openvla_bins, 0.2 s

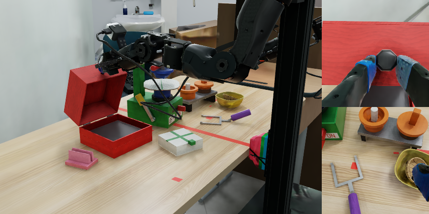R 258 -139 1198, -76 34 55, 47 -30 83, 94. L -159 -110 1029, -68 17 71, 67 -26 70, 20. Camera 470, -1 -94 -34

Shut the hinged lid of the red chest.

128 128 128 128 128 128 255 143 139 118 128 128 128 45
